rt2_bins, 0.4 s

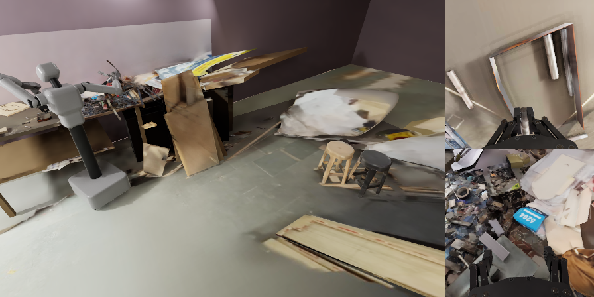R 359 -543 144, 72 40 -57, 48 -88 -1, 72. L 361 89 48, 0 2 -100, 54 84 2, 9. Camera -2399 723 1097, 49 -66 -57, -80 -60 0

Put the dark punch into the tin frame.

0 128 128 128 128 128 128 0 118 148 126 128 127 149 255
